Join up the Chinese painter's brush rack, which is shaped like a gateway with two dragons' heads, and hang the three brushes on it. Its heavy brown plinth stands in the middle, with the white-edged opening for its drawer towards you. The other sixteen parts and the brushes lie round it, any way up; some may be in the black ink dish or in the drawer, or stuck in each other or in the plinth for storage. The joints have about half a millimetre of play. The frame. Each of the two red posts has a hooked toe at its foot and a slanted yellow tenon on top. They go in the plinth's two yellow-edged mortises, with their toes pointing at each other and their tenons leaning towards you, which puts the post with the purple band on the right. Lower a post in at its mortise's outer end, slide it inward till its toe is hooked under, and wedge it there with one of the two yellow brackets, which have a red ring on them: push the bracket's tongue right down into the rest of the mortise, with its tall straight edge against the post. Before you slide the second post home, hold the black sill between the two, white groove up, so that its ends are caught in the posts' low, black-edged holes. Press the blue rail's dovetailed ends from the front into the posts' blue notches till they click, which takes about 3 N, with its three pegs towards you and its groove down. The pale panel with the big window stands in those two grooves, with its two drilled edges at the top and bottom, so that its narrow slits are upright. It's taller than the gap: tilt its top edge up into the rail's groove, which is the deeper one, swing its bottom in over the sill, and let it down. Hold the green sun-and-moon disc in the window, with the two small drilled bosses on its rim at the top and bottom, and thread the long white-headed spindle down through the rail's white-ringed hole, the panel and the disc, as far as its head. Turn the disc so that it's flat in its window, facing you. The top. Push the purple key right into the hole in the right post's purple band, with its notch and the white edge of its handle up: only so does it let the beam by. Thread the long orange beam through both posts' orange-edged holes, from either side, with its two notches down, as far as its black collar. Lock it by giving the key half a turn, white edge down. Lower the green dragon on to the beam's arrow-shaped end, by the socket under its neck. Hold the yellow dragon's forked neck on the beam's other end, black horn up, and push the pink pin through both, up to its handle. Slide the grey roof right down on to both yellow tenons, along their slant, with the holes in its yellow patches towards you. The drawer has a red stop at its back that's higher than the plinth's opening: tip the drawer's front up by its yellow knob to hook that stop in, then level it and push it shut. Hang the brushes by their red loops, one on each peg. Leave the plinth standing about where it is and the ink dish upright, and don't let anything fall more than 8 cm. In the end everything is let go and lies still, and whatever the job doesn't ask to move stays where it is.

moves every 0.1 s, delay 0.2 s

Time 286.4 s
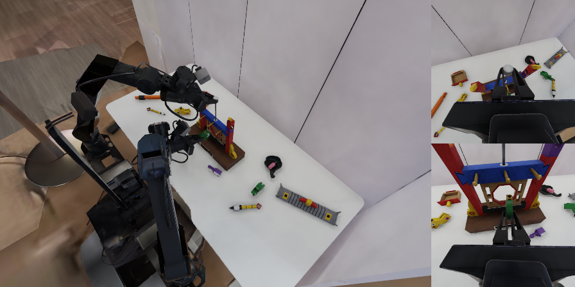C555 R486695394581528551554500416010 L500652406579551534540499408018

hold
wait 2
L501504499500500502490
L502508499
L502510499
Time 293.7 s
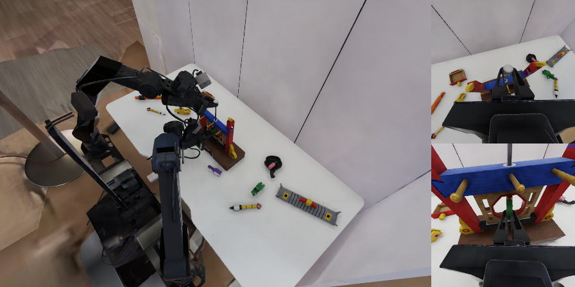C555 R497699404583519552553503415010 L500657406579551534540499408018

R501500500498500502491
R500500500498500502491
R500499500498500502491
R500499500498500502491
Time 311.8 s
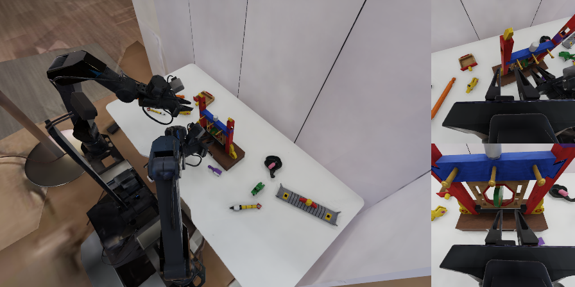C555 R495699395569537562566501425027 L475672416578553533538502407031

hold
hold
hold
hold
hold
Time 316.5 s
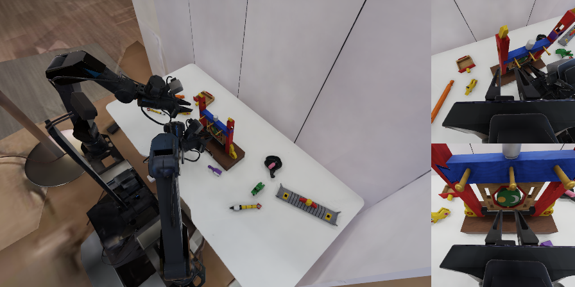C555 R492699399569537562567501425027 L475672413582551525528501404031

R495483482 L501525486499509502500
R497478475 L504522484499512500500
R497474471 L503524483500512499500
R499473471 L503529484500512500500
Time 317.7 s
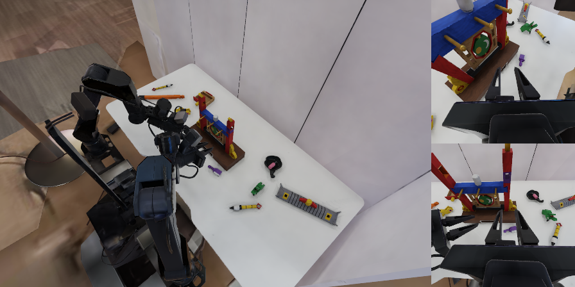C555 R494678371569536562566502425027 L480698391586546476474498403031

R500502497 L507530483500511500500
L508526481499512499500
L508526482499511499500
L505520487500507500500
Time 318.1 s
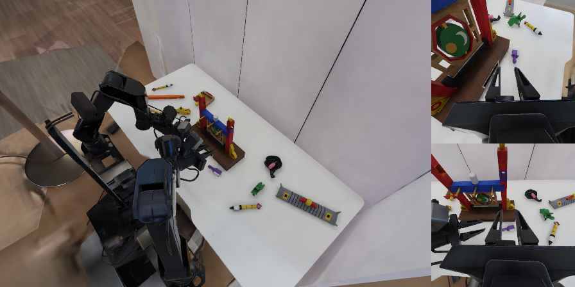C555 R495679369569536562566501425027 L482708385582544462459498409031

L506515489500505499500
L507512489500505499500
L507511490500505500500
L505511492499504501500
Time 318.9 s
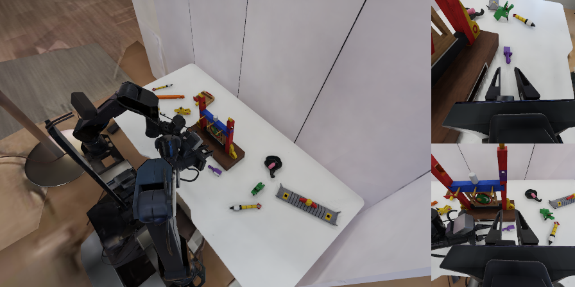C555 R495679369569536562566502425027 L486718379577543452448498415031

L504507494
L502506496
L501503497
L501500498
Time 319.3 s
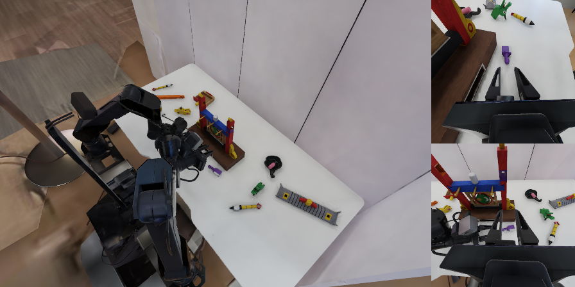C555 R495679369569536562566502425027 L487720377576542450446498416031

L501501498
L501501498
L501501498
hold
hold
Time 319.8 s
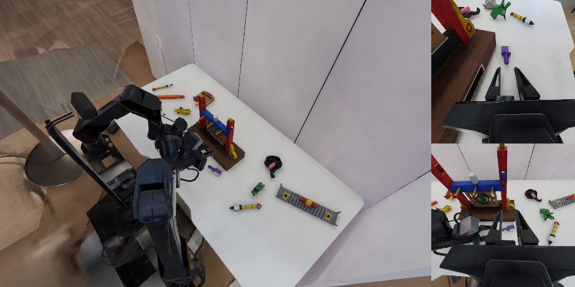C555 R495679369569536562566502425027 L487720377576542450445498416031

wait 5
L507503497501501501500
L512505494502501501500
L514505493
L508503495502501501500
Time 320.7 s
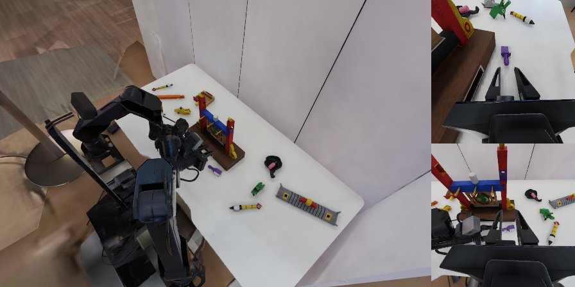C555 R495679369569536562566502425027 L489721375575543449445498417031

L506504497
L507502497500499500500
L507502496
L506504496
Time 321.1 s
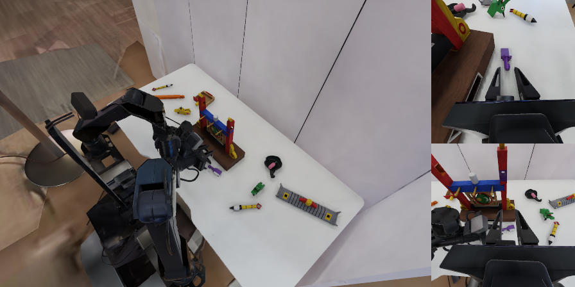C555 R495679369569536562566502425027 L492722374574544450444499417031

L506504496
L506504497
L504504497
L502502499500500501469
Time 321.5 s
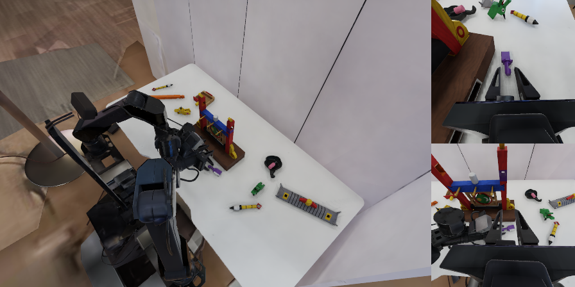C555 R495679369569536562566502425028 L495723372574544450444499417031

L501501500500500500469
L500499501500500500482
L500500501500500500488
L500499501500500500488
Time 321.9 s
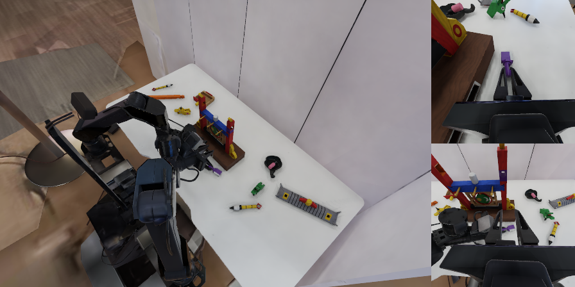C555 R495679369569536562566502425028 L495724372574544449444499417012

L500499501500499500488
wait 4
R495488496499495496500
R490476492497489491500
R493475490498487489500
R496482491499487489500
R499491492497488489500
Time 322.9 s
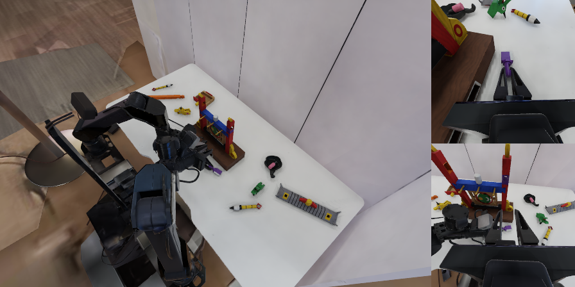C555 R493672367565532569574491434027 L495724372574544450444499417012

R499495493497488488500
R501495493497488488500 L499486500499501500490
R501497493497488489500 L498472500
R502497493497489490500 L497459500494502499490
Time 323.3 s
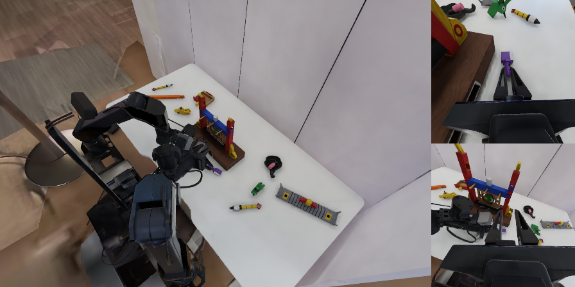C555 R491670365555525580583474451027 L495724372574545450445498417012

R502498494497490490500 L495455500488504498490
R502499495498493492500 L494467503490503499490
R502499495498492492500 L492469505489503500490
R501499496497490490500 L489465502486506500490
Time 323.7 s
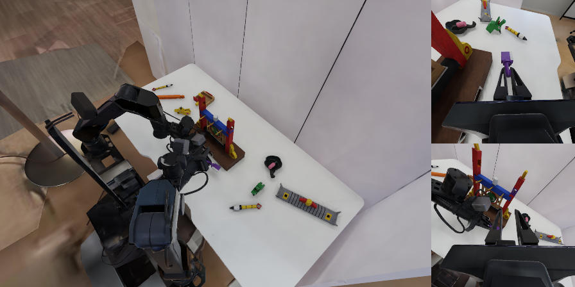C555 R491669364546522586585461465028 L493709372572538443442490419012

R503499496498494493500 L493473503491504499490
R503500496498493493500 L494473503491504500490
R501499496497490490500 L489469500487507501490
R503499496498494493500 L492475502492505500490
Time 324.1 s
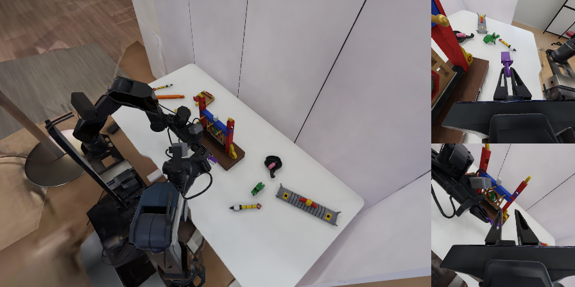C555 R490669363536520591584450478028 L490699371568529433437476426012

R503499496499494493500 L493473505493504499490
R501500497498491491500 L490470501490507501490
R503501497498494493500 L493474502492506500490
R504501497498495494500 L494477503493505500490
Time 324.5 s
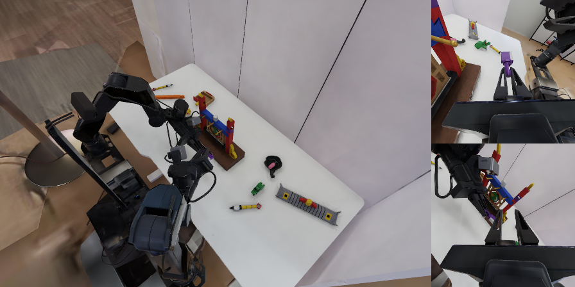C555 R490669362526519595579439491028 L486688371561521423432465436012

R502500498498494494500 L494479502493506501490
R503501497498495495500 L494479502495506500490
R502501498498496496500 L496480502496504500490
R502500498499497497500 L497485501497503500490
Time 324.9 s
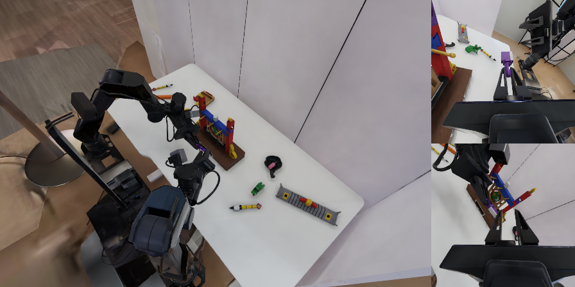C555 R490669361519520596574433499028 L483681372554515417428458445012

R502499498498494493500 L499492501
R502499498497490489500 L500496501
R503500498497488488500 L500498501
R504499499498488488500 L500498501
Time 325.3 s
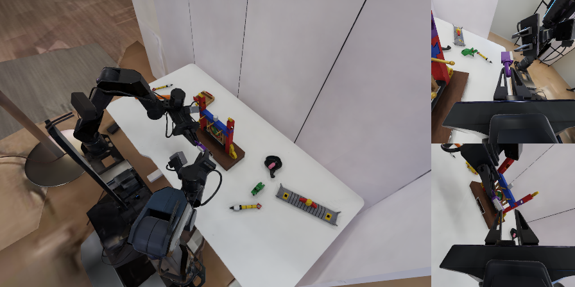C555 R489671360510523597567426510028 L482678372553513416427456448012

R505501498497489488500 L500497501
R504501498497489488500 L500498501
R504500499497489488500 L500498500
R504501500497488488500
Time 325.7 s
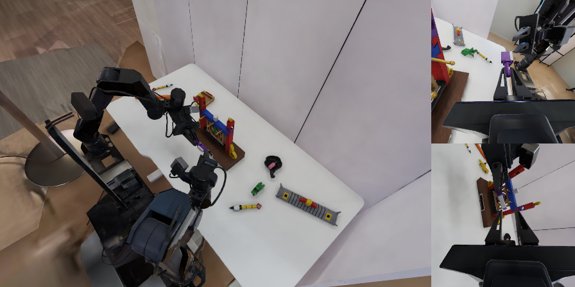C555 R489672359496527596549417525028 L482678372552513416427456448012

R503501503497490490500
R503503505497492492500
R502503505498493494500
R503502503499497497500
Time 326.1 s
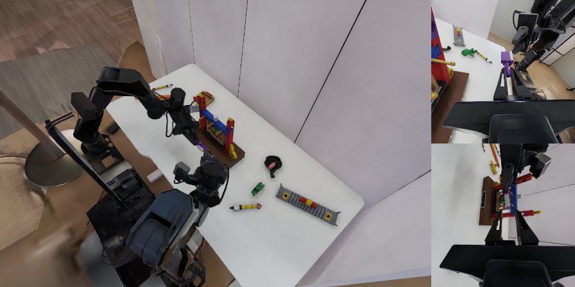C555 R489673360485532594531412535028 L482678372552512416427456448012

R503501502
R501500501
hold
hold
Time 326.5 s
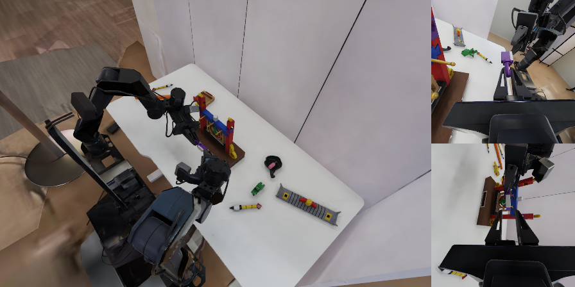C555 R489673360483533593528411537028 L482677372552512416427456448012

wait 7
R498502507
R497504512499501500500
R496505513
R495504511
R496503510
R497503509
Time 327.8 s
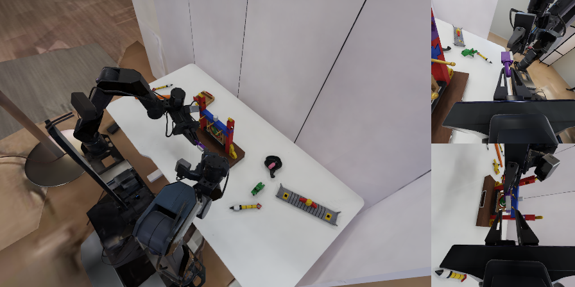C555 R489675364484534593528412537028 L482677372552512416427456448012

R497502508
R497502507
R497502507
R498502506
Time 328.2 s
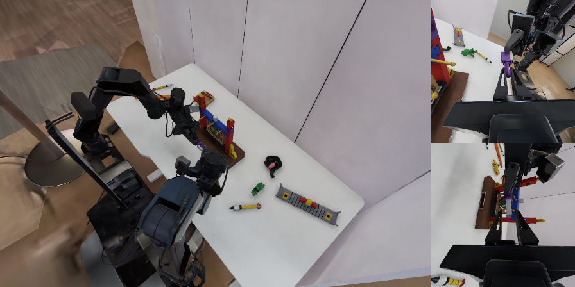C555 R488676367484534593528412537028 L482677372552512416427456448012

R499501503500499500473
R499500501500499500473
R499499501500500500485
R500499500500500500491
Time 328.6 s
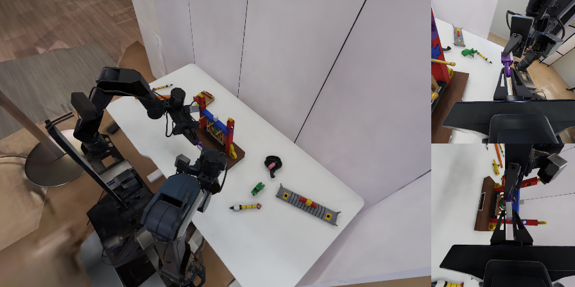C555 R488676369484534593528412538010 L482677372552512416427456448012

R499499500500500500491
R499499500500500500491
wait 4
L500500501500500500514
L500500500500500500512
L500500500500500500510
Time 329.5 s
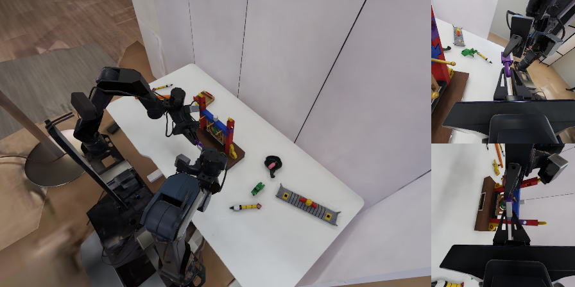C555 R488677369484535592528412538010 L482678372552512416427456448013

hold
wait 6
L494499509
L489499517
L488499521
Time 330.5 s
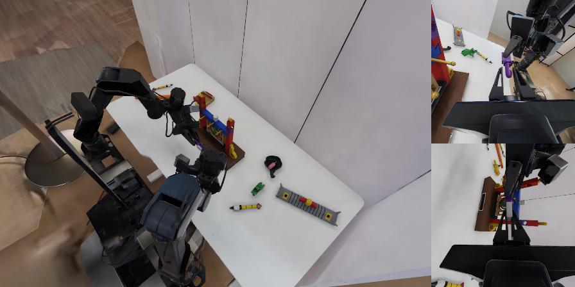C555 R487677369484535592528412538010 L481677373552512415426456449023

L492501513
L493501510
L493500509
L493500510
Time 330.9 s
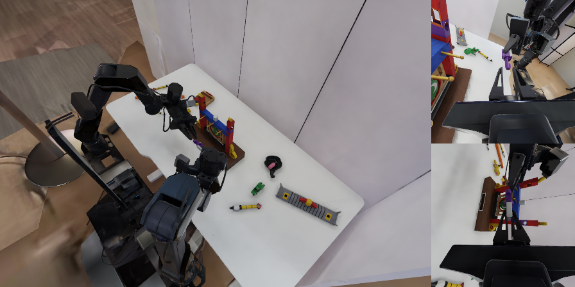C555 R487677369484535592528412538010 L478676378552512415426457449023

L494500509
L495501508
L495501508
L495501507
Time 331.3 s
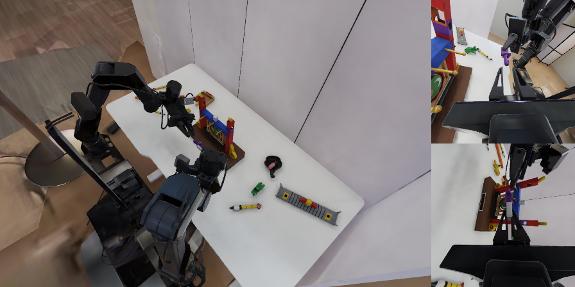C555 R487677369484535592528412538010 L476676382552512415426457448023

L495500507
L497501504
L498501502
L499502500
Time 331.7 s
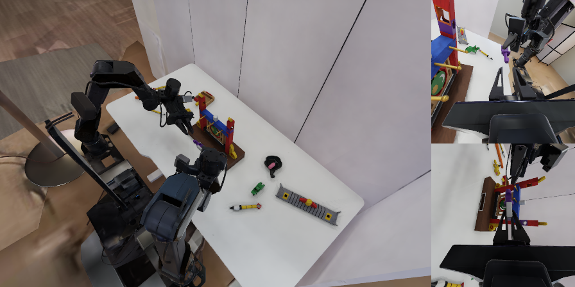C555 R487677369484535592528412538009 L475676384552512416426456448023

L499502500
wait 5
R501495499501506505492
R503491498502511509492
R501491498503513511492
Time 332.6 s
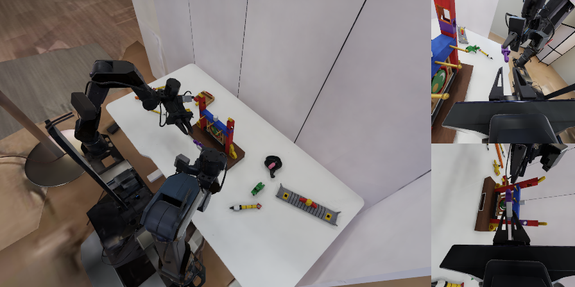C555 R488676369486534593533413537009 L475676384552512416427456448023

R500495499502513511492
R500499500502513511492
R500500501502513511492
R500501502502513511492
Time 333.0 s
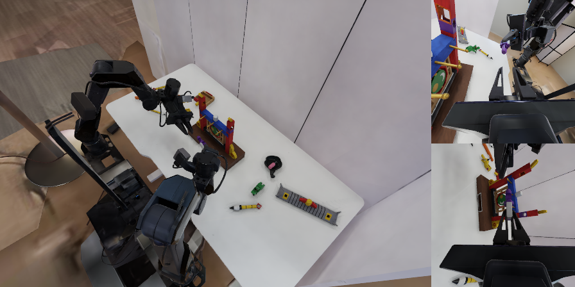C555 R490674369501530595553419525009 L475676384552512416427456448023

R499501502502513512492
R500501503502513512492
R500500503502512511492
R500500503502512511492
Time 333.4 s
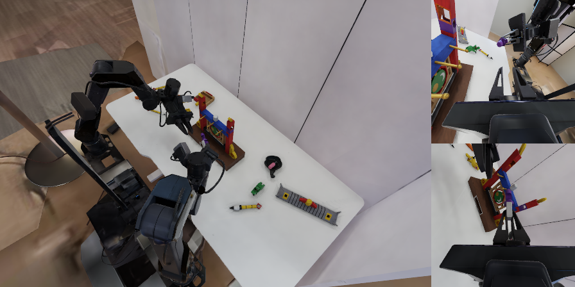C555 R492673370516528595569429510009 L475676384552512416427456448023

R500501504502513511492
R500501504502513511492
R500501505502513512492
R500500505502513512492
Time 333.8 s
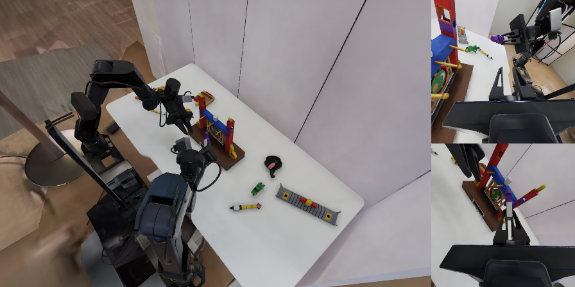C555 R493673370530529591580441492009 L475676384552512416427456448023

R500500505502513511492
R501500505502513511492
R501501505502512511492
R501500505502513511492
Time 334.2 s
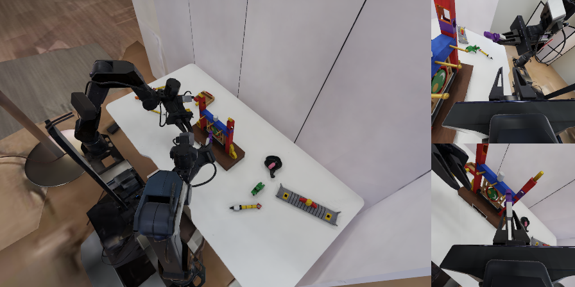C555 R494674371543532584586456473009 L475676384552512416427456448023

R501501505502513511492
R501500506502513511492
R502501506502513511492
R502500507502513511492
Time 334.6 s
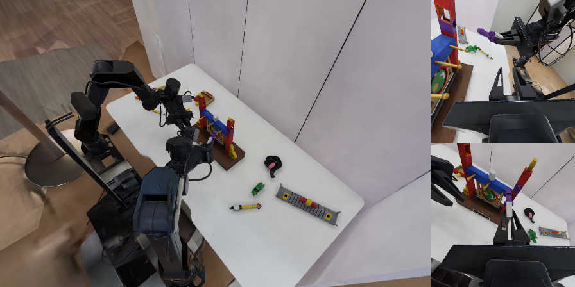C555 R496674372553538576585472455009 L475676384552512416427456448023

R502501506502513512492
R503500507502513512492
R504500507502514511492
R505500507501511508492
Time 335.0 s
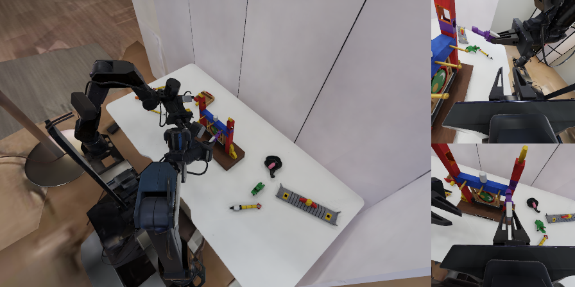C555 R497675374560546566578488438009 L475676384552512416427456448023

R505500507500507505492
R506500506501506504491
R507500505501506504491
R507501504501506504491
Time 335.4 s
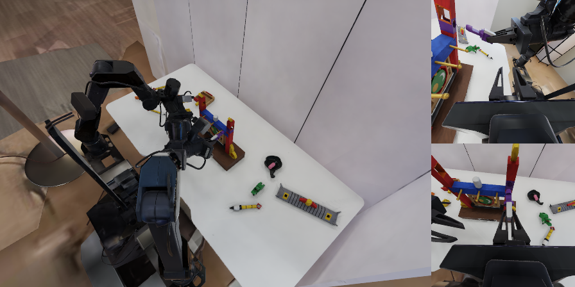C555 R498675377562550560571496429010 L475676384552512416427456448023

R505501503500504502491
R503500501
hold
hold
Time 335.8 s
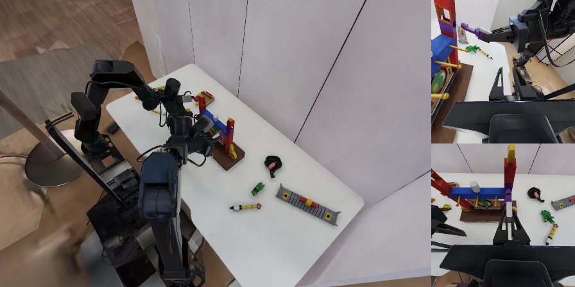C555 R500675378564552557567499426010 L475676384552512416427456448023

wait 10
R502502502501499500491
R503504504
R503505504
R501505502
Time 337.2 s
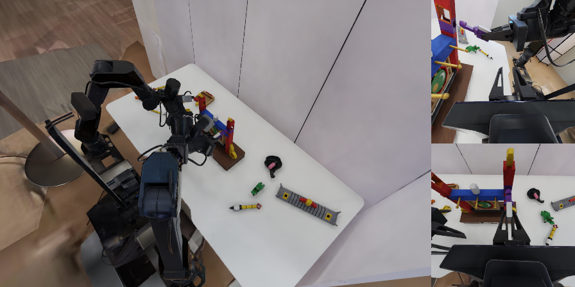C555 R501675378564551557567500426010 L475676384552512416427456448023

R500503501
hold
hold
hold
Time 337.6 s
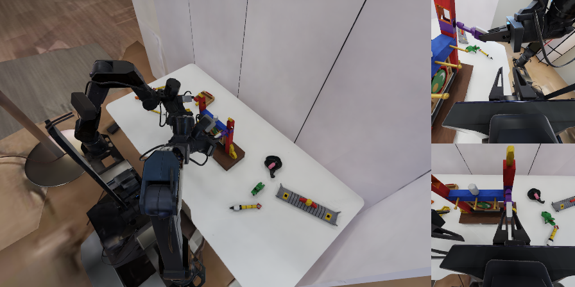C555 R501676379564552557567499426010 L475676384552512416427456448023

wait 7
R500499500
R501499501500499501491
R503499502
R505498503
R505498504
R504498505
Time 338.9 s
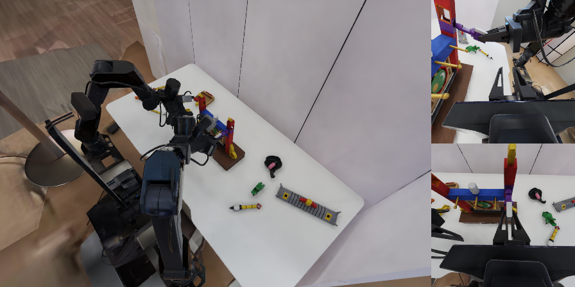C555 R502676379563553557568499427010 L475676384552512416427456448023

R503499503
R501499502
hold
hold
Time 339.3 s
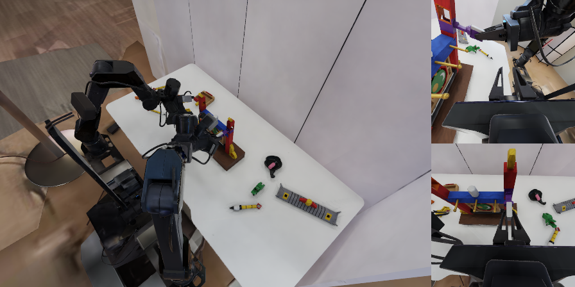C555 R503676380563552557568500426010 L475676384552512416427456448023

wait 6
R503499501501501499491
R505498503502501498491
R506499505
R507499506
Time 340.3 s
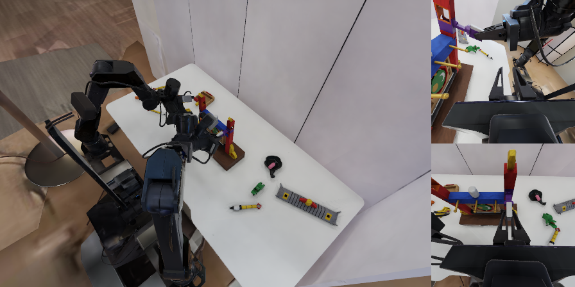C555 R504676381563552558568499426010 L475676384552512416427456448023

R507499507
R507499506
R506499505
R506499504
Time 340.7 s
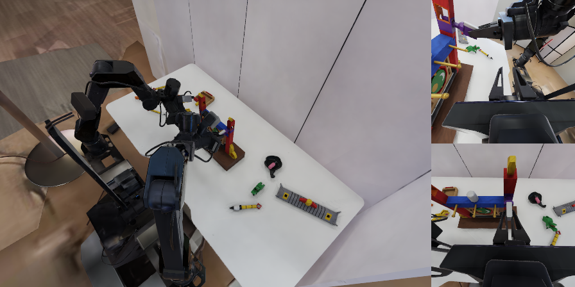C555 R506676383564551558567499426010 L475676384552512416427456448023

R506499505
R506499504
R505499504
R504499503
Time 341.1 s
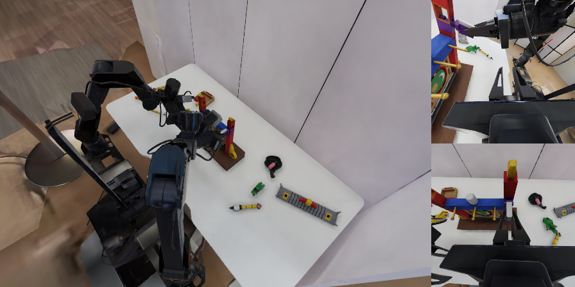C555 R507676384564551557567499426010 L475676384552512416427456448023

R504499502
R504499502
R503499502
R503499502
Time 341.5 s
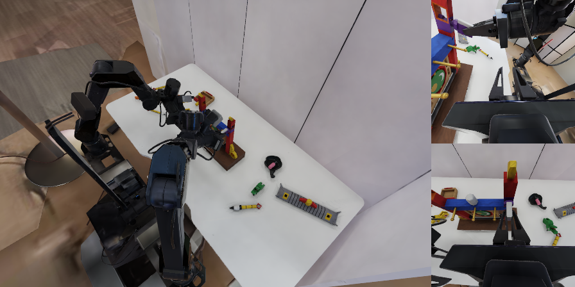C555 R508676385564551558568499426010 L475676384552512416427456448023

R502499501
hold
hold
hold
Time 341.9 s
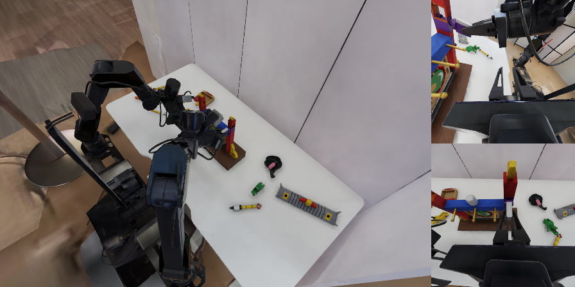C555 R508676385564551558568499426010 L475676384552512416427456448023

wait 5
R501500501499500501491
R502500501
R503500502499500501491
R502500501498499501491
R502499501498500502491
R503499501
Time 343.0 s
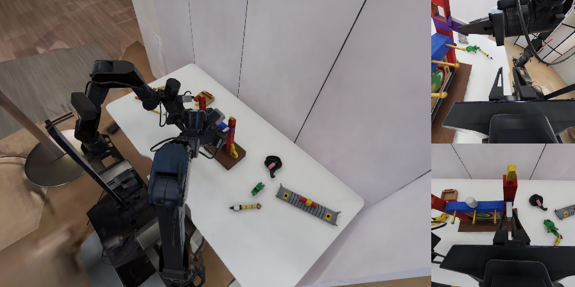C555 R509676386563552558568500426010 L475676384552512416427456448023

R502500501
hold
hold
hold
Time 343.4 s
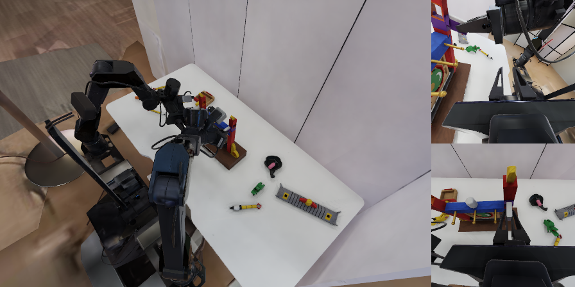C555 R510676387562554557567500426010 L475676384552512416427456448023

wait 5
R500500499499500500516
R500500499499500500516
R500500499499499500513
R496502499
R497501499
